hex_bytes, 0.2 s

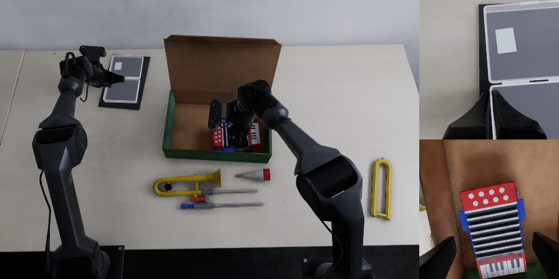R 68 822 375, -12 99 5, 9 -4 100, 91. L -363 890 598, 4 91 42, 100 0 -9, 3. Camera 911, -1 92 39, 100 1 0

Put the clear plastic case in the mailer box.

6ED8027767FB7EF93417382980876A7F57F181CFFF
